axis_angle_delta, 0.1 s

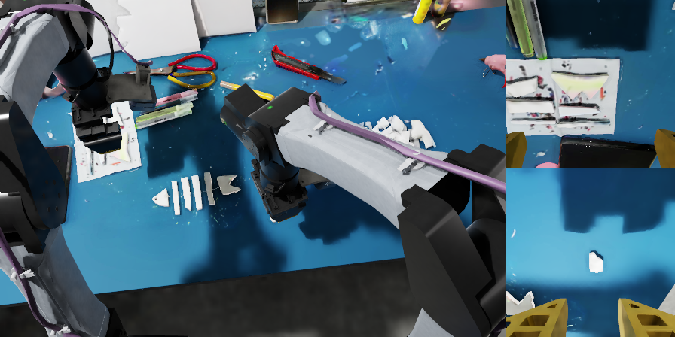R 253 -21 76, -1 -1 -100, -92 -39 1, 29. L 384 281 113, -1 1 -100, -96 -29 1, 82. Camera 0 -5 719, 44 4 -90, 2 -100 -3

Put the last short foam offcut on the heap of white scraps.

right position: -0.3 0.3 -1.2; rotation: 0.24 0.02 -0.97 2.0; gripper: 3.0
left position: 0.0 0.0 0.0; rotation: -0.03 0.99 -0.14 0.1; gripper: 8.2
